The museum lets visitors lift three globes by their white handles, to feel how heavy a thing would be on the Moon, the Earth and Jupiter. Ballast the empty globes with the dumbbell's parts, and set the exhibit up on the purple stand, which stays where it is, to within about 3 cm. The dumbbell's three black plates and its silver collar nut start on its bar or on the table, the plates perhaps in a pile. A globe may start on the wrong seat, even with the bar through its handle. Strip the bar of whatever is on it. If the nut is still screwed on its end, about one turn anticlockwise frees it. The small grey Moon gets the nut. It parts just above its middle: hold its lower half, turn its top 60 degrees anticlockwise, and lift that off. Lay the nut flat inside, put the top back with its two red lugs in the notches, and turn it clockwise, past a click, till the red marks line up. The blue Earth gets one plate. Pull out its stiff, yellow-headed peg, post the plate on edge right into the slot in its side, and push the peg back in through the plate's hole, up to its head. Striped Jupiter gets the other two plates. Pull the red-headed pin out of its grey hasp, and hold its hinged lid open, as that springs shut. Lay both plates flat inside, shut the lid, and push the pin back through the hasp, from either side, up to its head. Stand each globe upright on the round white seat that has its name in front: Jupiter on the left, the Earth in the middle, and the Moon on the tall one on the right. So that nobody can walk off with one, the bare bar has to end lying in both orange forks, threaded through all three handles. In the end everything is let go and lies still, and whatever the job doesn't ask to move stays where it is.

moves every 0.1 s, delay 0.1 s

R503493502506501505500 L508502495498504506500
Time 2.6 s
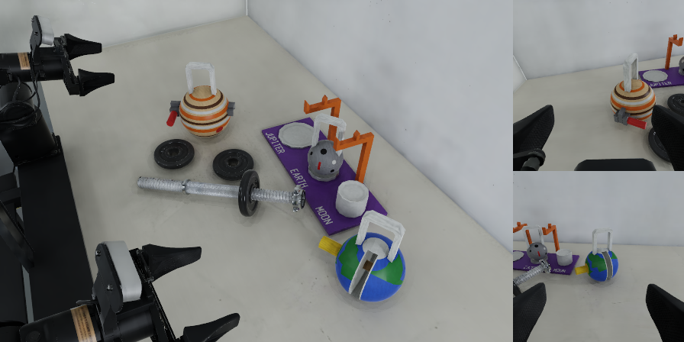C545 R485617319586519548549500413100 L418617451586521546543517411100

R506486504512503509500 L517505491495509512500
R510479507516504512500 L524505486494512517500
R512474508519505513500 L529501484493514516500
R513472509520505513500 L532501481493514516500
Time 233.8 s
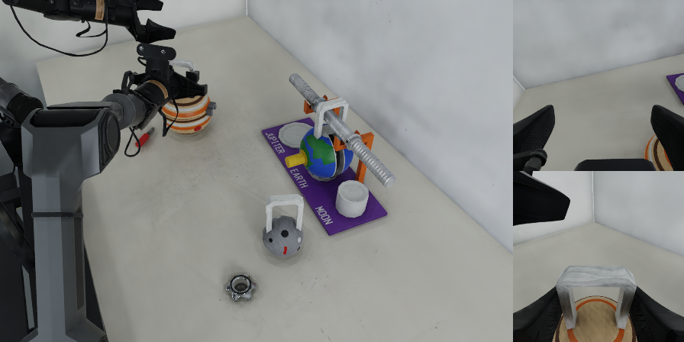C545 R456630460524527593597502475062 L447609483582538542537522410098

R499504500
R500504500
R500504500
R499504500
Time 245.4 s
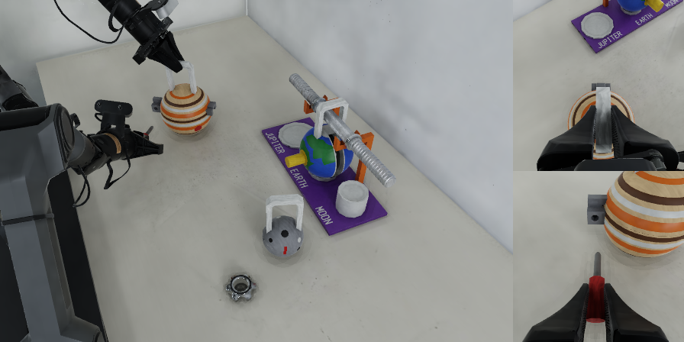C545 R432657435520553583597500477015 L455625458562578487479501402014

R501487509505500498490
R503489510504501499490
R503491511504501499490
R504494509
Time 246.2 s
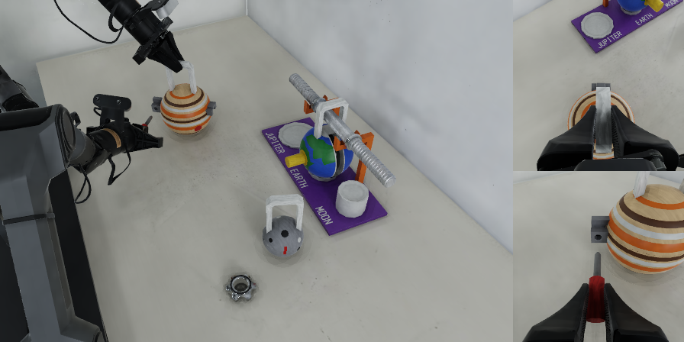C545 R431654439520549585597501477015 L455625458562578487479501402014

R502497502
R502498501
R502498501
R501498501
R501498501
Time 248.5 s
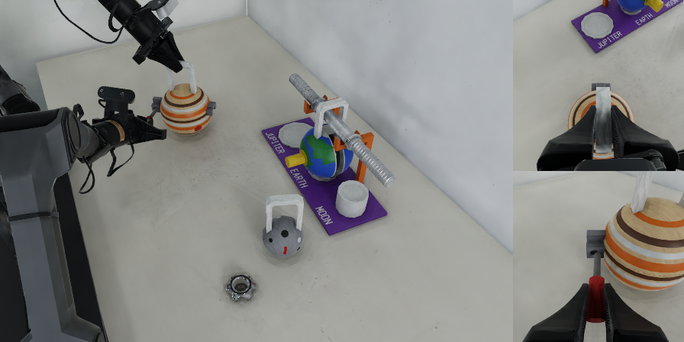C545 R433653445523548585597500474015 L455625458562578487479501402014

hold
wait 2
R499500502
R499500505
R500500507
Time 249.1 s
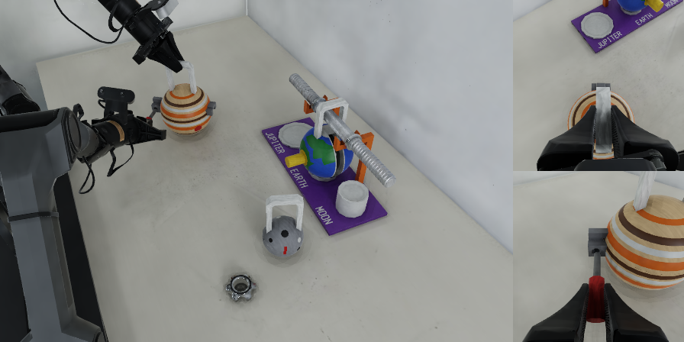C545 R433653445522549585597500475015 L455625458562578487479501402014

R502499508
R504499510
R505499512
R504499514
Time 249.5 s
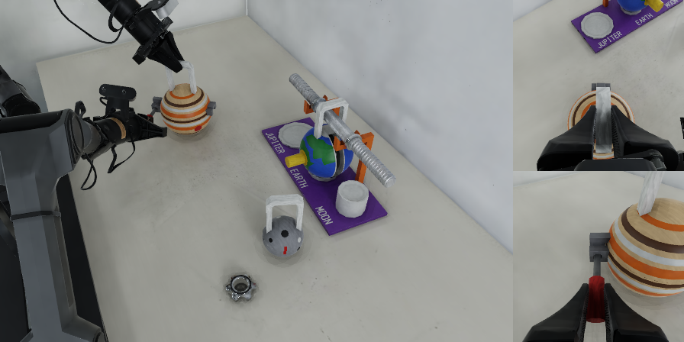C545 R433653448522549585597500475015 L455625458562578487479501402014

R504499515
R504499513
R503500509
R503500507
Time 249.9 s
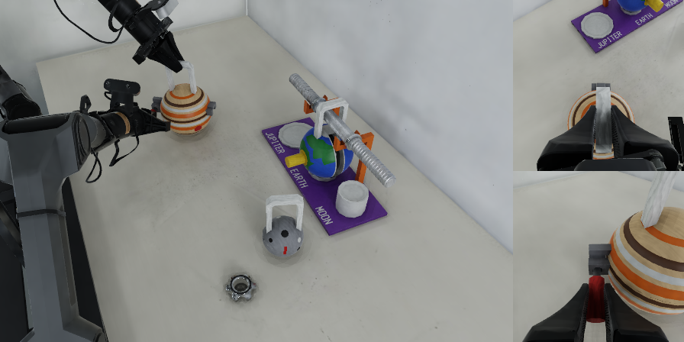C545 R434653452522549585597500475015 L455625458562578487479501402014

R503500507
R503499508
R503499509
R503500509
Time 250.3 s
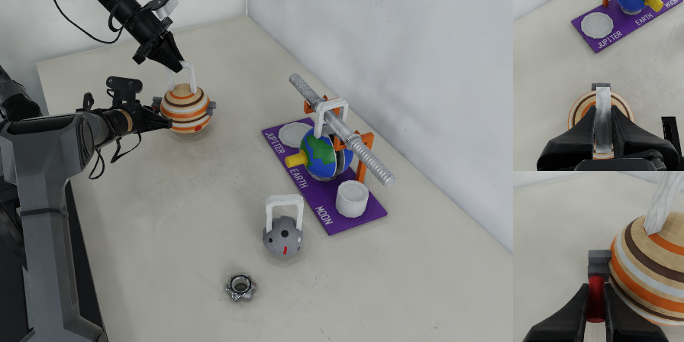C545 R435653455522549585597500475015 L455625457562578487478501403014

R502500507
R502500505
R502500504 L501500501499497501490
R502499504 L501500501498497501490
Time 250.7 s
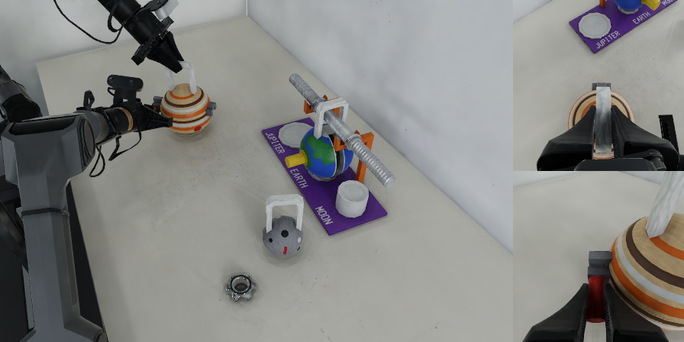C545 R435654455523549584597500474015 L455625457561578487476503403014

R502499504 L501500501498497501490
R502500504
R502500504
R502499504
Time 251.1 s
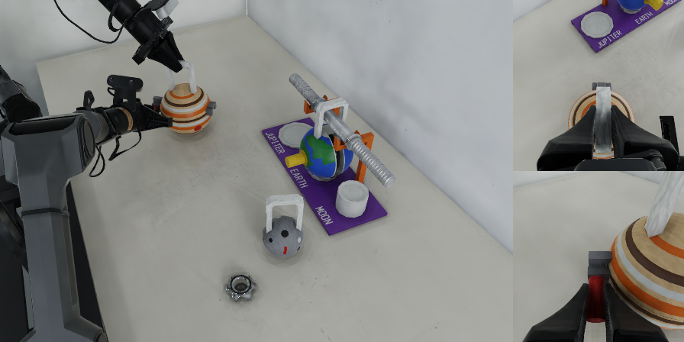C545 R435654455522549584597500474015 L455625458561578488478502402014

R502499504
R502499504
R502500504
R502499504
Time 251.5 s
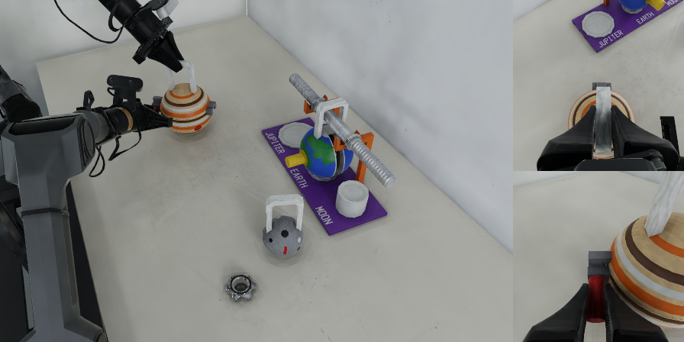C545 R435654455522549584597500474015 L455625458561578488479502402014

R502499504
R501499503
R499499501
R499499501501499499514
R499499501501499499513
R499499501501499499510
L500500499501503499490
L500500498502503499490
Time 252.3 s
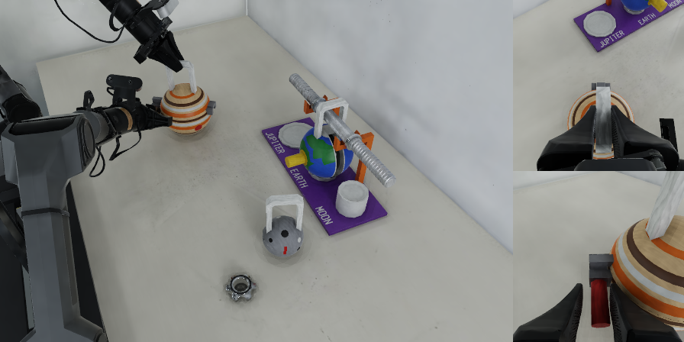C545 R435653456522548585597500475027 L455625458561578488481500402014

L500500498502503499490
hold
hold
hold
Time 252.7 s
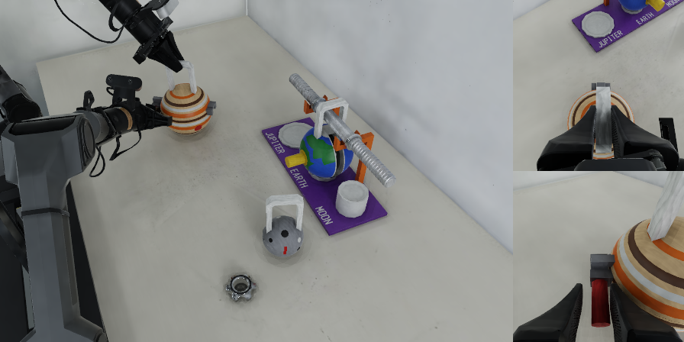C545 R435653456522548585597499476027 L455625458561578488479501402014

hold
R498495487
R495488475
R506483468500501503500
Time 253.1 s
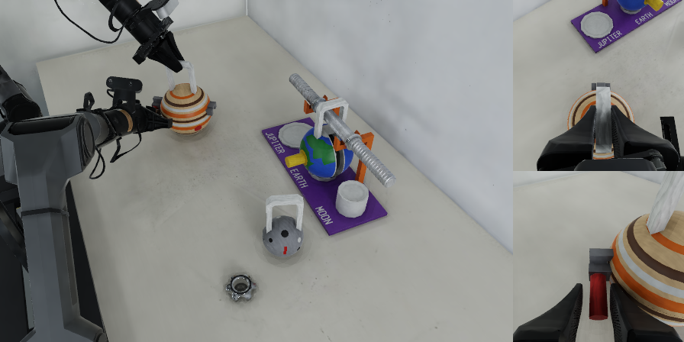C545 R435654453522550584597499475027 L455625458561578487478502402014

R515477469500502506500
R517480476501502507500
R526485478500503509500
R530489477498503510500
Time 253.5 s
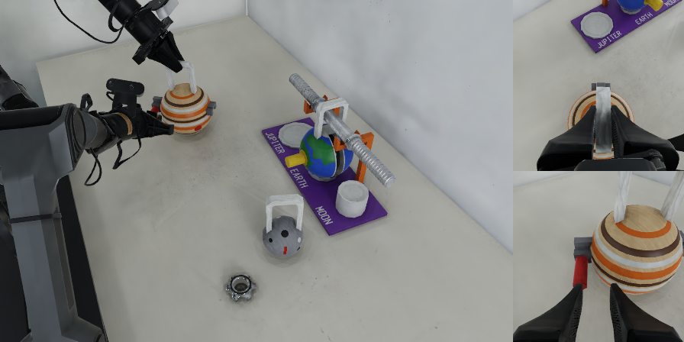C545 R439649443521551583596503473027 L455625458561578487478502402014

R532491474497503511500
R523492481498502508500
R522491481498503509500 L500489502
R525491478498503509500 L501479502500499499490
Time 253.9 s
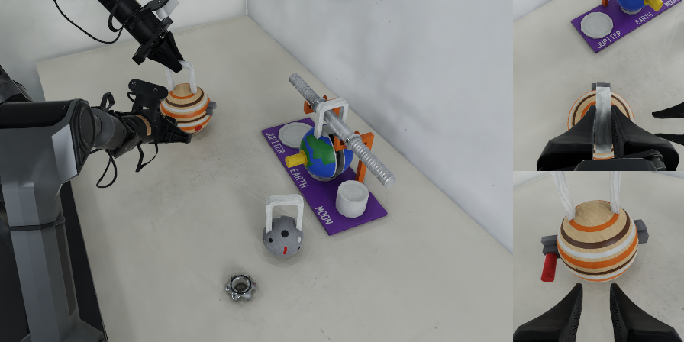C545 R449647435519556581594514468027 L455625458561578488478502402014

R529490473497504511500 L502469502
R523491480498503508500 L502470502
R523491479497504508500 L507462505502499496490
R525490476496505508500 L513453510504496493490
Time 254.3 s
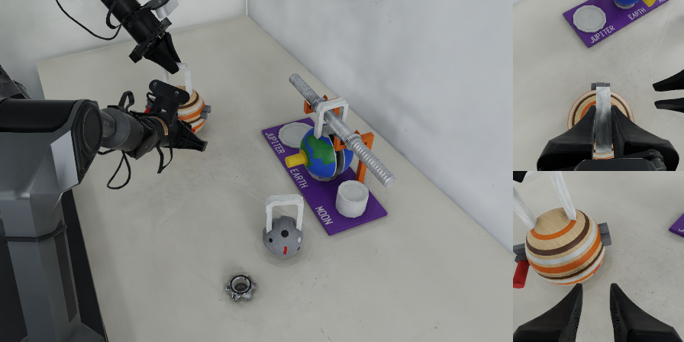C545 R458645429517560578591521464027 L453624455556581483477496403014

R528489471495506509500 L519445514505495492490
R522491478497505507500 L520446517507495490490
R521491477496506506500 L531450523508491488490
R523490474495507507500 L541455527509488487490
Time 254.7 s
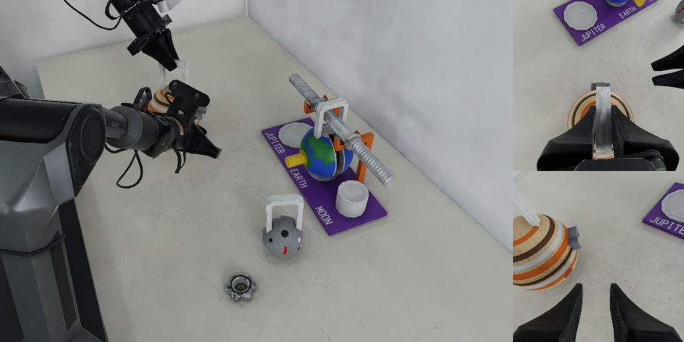C545 R466642421517565574586527457027 L454621453552583480477491403014

R527488469494508507500 L549457529509486487490
R521490477496507506500 L542457528509487486490
R519490476495509505500 L544455529509486485490
R521489472493511505500 L548452530509485484490
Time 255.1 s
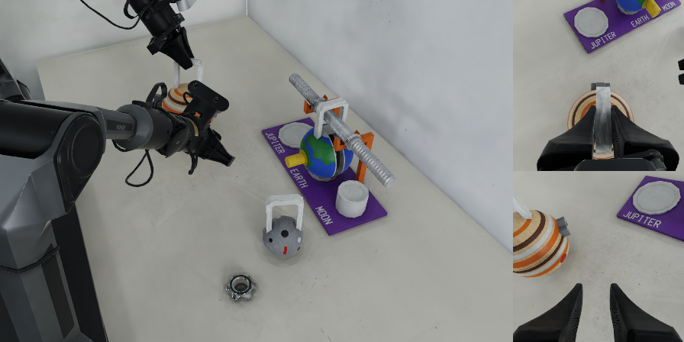C545 R474639413518569570580530449028 L462621454551585484484491402014

R524488468492513505500 L552451530509484484490
R526487465492515503512 L558449531509483483490
R517490477495510502512 L547448530510486483490
R517490476494511502506 L549446531510486482490
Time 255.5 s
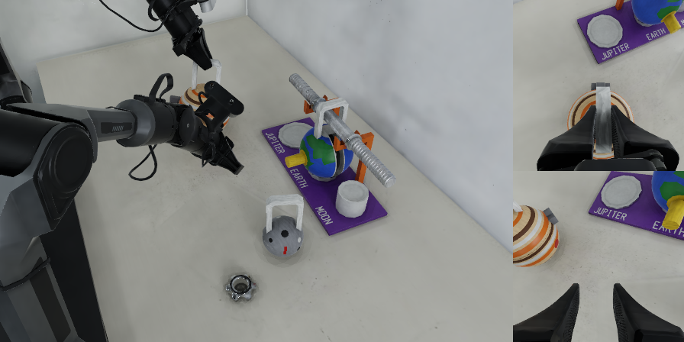C545 R481636404524576561571529436036 L473623456550586490495491400014

R511493483496507501500 L538445528510489482490
R512492483496508501500 L539444527510489481490
R515488480496511500500 L547442528510487481490
R512489485497509500500 L542441527510489480490
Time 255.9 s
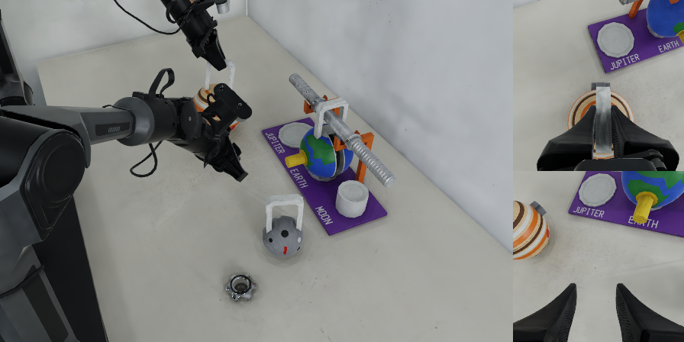C545 R485635398528579554565526428039 L480624458548587495504492400014

R508491491499506500500 L535441526510492480490
R511489487497508499500 L540442528510490480490
R509490489498506499500 L536441526510491480490
R510489486497508500500 L540441527510491480490
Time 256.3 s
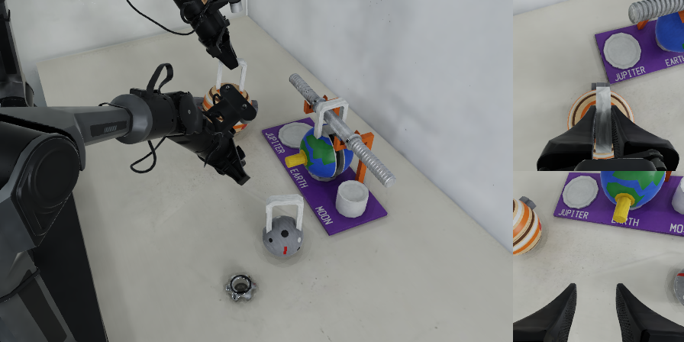C545 R488633393533582547557523421039 L487624459548588500512494401014

R513488481496511499500 L548443528510488480490
R510490485497509499500 L543442527510490480490
R513489480496512499500 L549444527510488480490
R509490486497508499500 L540444526510491480490
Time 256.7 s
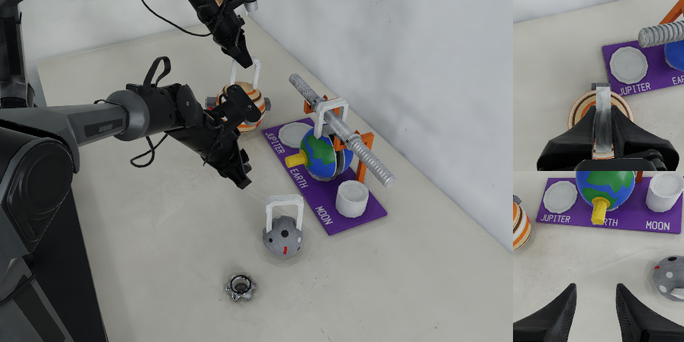C545 R490632388537583541550519416039 L493624460548588505519495402014

R510490486497509499500 L540444526510491480490
R511489482497512498500 L547447526510488480490
R509490485498509498500 L542447525510490481490
R510489481496512498500 L548448525510488480490
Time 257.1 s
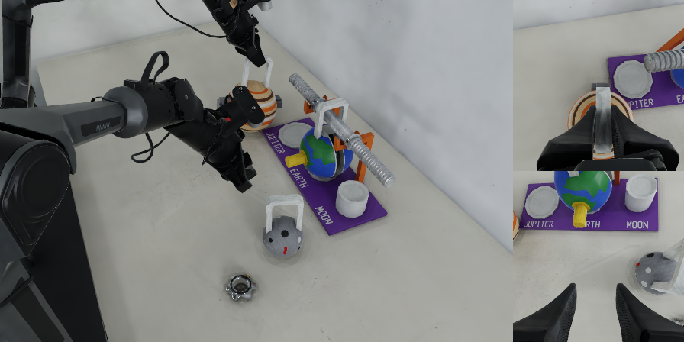C545 R493630384542584534542515410039 L501624462547588511528497404014

R509489482496511498500 L548450524509489480490
R511489477495514497500 L541449522508492480490
R510488476495514497500 L532450519508496480490
R510488477495514497500 L525450517507498481490
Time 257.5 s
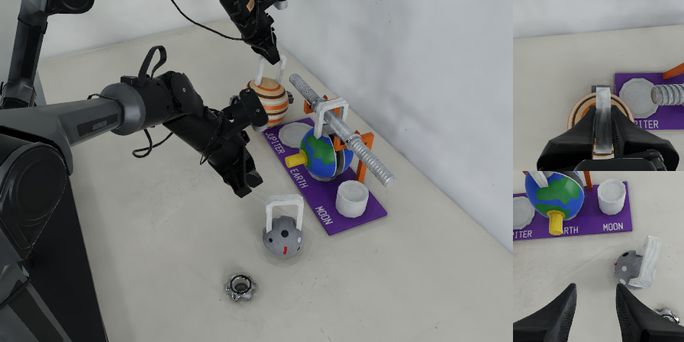C545 R497628377548585523530509405039 L508624464546587519537501407014

R507490484497510498500 L523450515507499481490
R506491486497509498500 L523450515507499481490
R505492487498508498500 L523450515507499481490
R505492488498508498500 L522452514507499482490
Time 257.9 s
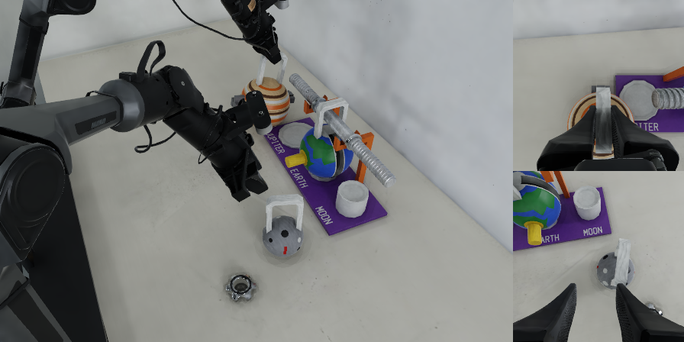C545 R499626373552584514519505402039 L508624465546587519538500407014

R504493488497507498500 L519454512506500483490
R504493489497506498500 L514458509505500486490
R504493489498506498500 L508464507504501489490
R503494490498506498500 L503472505503501493490
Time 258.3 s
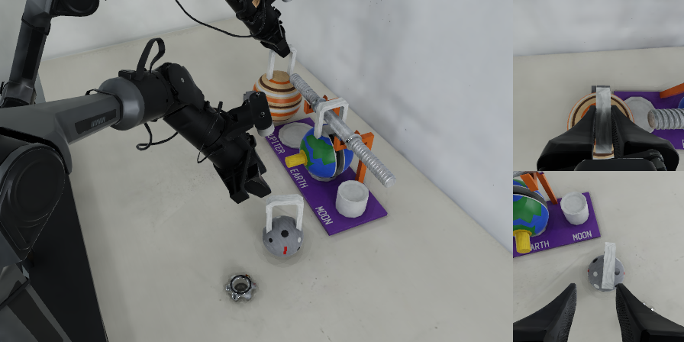C545 R501625369554584509513502401039 L514620466554581522538499408014

R503494492498505498500 L500481504502500496490
R502495494499503499500 L500490503
R500496497 L500497502
R500496498
